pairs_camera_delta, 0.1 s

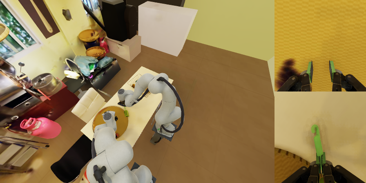R -170 180 1281, -2 52 85, 99 -11 9, 6. L -286 362 1121, -11 45 89, 77 -53 36, 41. Camera 1184, 0 -57 -82

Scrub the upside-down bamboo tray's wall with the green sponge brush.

R: position x=-36 y=-10 z=+6 rotation rx=-0.5 ry=-5.2 rz=-9.1 grip=-5 | L: position x=+10 y=+27 z=+8 rotation rx=-1.8 ry=+1.3 rz=-0.9 grip=-1
